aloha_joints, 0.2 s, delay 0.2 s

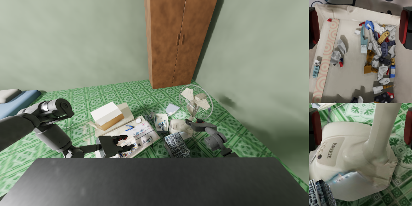R joints 102 -91 74 76 -16 -43 -155, 693 -421 154, 73 -2 -68, -1 -100 2, 106. L joints -158 -77 76 89 43 -46 29, 479 267 103, 41 -51 -75, -78 -63 0, 106. Torso joints 309. Base. Camera 134 -1 995, 71 1 -70, 0 -100 -1
[-2.758, -1.346, 1.323, 1.561, 0.744, -0.810, 0.514, 1.00, 1.774, -1.586, 1.285, 1.324, -0.285, -0.752, -2.714, 1.00, 0.309, 0.000, 0.000, 0.000]

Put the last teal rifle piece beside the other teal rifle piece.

[-2.769, -1.343, 1.340, 1.568, 0.745, -0.804, 0.503, 1.00, 1.774, -1.586, 1.285, 1.324, -0.285, -0.752, -2.714, 1.00, 0.309, 0.000, 0.000, 0.000]
